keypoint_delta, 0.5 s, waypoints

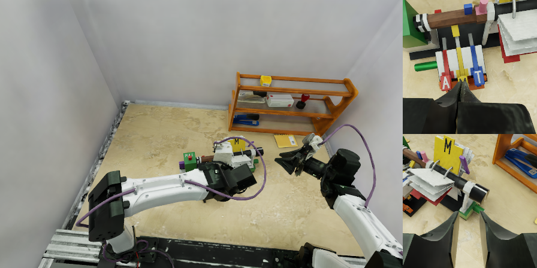R 307 621 381, -69 18 70, 71 0 70, 27. L 67 660 318, 1 67 74, 100 0 -1, 0. Camera 819, 1 79 62, 100 -2 0

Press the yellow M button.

R501500501494499494500501501 L467496493531503492501502501
